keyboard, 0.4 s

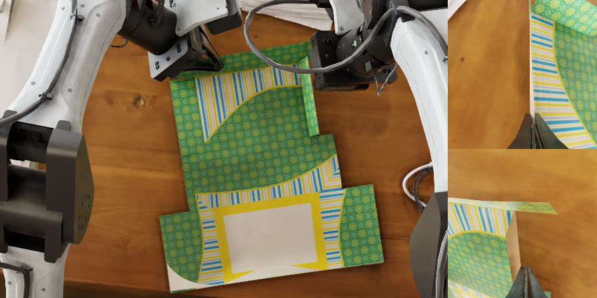R 126 875 257, -36 93 -7, 92 37 14, 0. L -14 885 286, 68 72 -18, 15 -37 -91, 2. Camera 951, 0 98 19, 100 0 0

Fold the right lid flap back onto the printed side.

R> a21 s3 i1 l5 L> x2
